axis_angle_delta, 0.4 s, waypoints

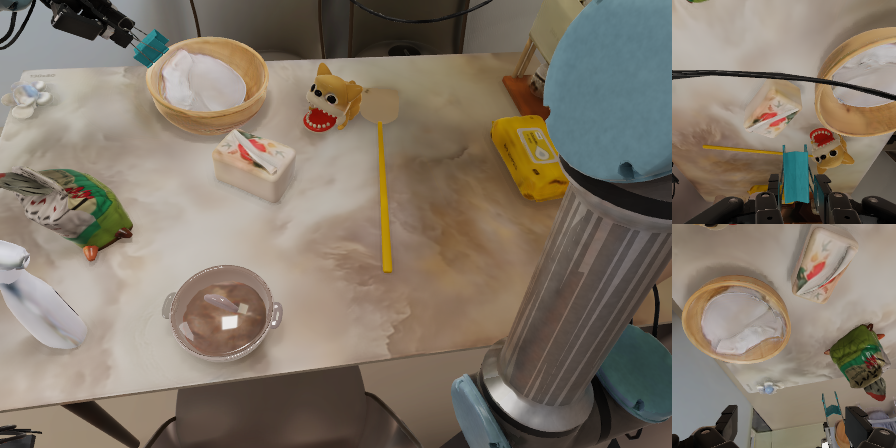R 607 -32 372, 16 65 -74, -96 27 3, 88. L 569 180 313, 0 -71 -71, 100 0 0, 32. Camera -120 -1 748, 56 -15 -81, -16 -98 8

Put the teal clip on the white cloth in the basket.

right position: -3.0 14.4 -4.6; rotation: 0.23 -0.10 0.97 15.5
left position: 0.0 0.0 0.0; rotation: -0.52 0.27 0.81 0.1; gripper: 3.1
